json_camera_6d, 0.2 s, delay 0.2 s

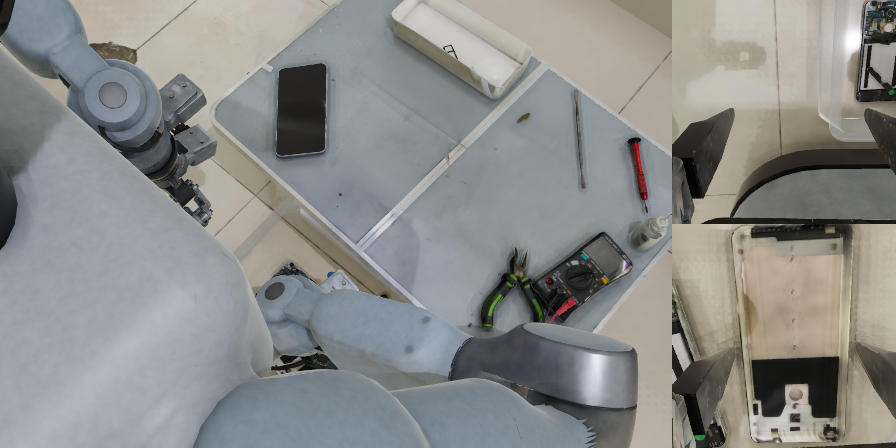R -33 202 1112, 7 31 95, 64 72 -28, 81. L -219 -26 983, 3 33 94, 73 64 -25, 83. Camera 1126, 0 -37 -93
{"right": {"position": [-0.033, 0.202, 1.112], "rotation": [0.768, -0.622, 0.152, 0.637, 0.718, -0.280], "gripper": 0.081}, "left": {"position": [-0.219, -0.026, 0.983], "rotation": [0.686, -0.694, 0.219, 0.727, 0.639, -0.251], "gripper": 0.083}}

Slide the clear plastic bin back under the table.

{"right": {"position": [-0.039, 0.196, 1.091], "rotation": [0.751, -0.626, 0.210, 0.660, 0.699, -0.276], "gripper": 0.084}, "left": {"position": [-0.219, -0.026, 0.983], "rotation": [0.685, -0.695, 0.219, 0.728, 0.638, -0.251], "gripper": 0.085}}
